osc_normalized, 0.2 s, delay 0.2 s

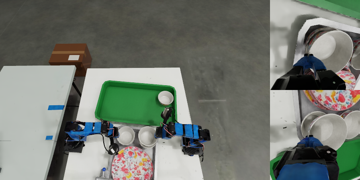R 11 -120 144, 2 32 -95, 8 94 32, 2. L 14 80 93, 2 -31 -95, 17 -94 30, 3. Camera -199 -33 934, 53 4 -85, 5 -100 -1

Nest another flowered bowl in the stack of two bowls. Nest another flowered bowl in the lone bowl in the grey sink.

[-0.002, -0.017, -0.122, 0.002, 0.000, 0.000, 1.00, -0.001, 0.009, -0.026, -0.011, -0.001, 0.000, 0.70]
